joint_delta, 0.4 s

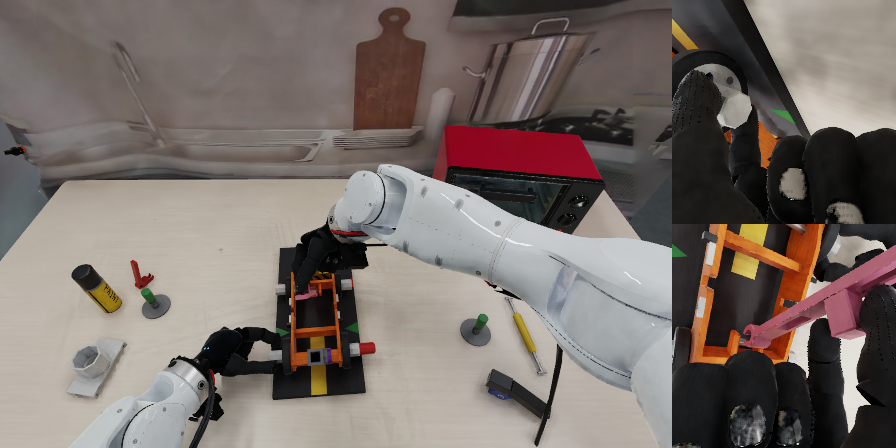R joints -23 -73 4 -60 16 14 42, 460 69 143, -67 66 -34, -55 -14 82, 8, tips 3 -129 192, 14 -145 166, -4 -127 90, 6 -125 86, 10 -127 69. L joints 105 -62 -73 -95 39 -8 0, 371 109 45, -6 -87 -48, 97 7 -25, 17, tips -19 144 188, -17 165 179, -11 134 94, -1 132 79, 10 126 67. Camera 93 -15 699, 68 1 -73, 0 -100 -2

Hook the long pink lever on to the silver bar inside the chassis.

R495505499505496500492492t499501500m500500500l500500500 L500500500500500500500483t499501500i500500500m500500500
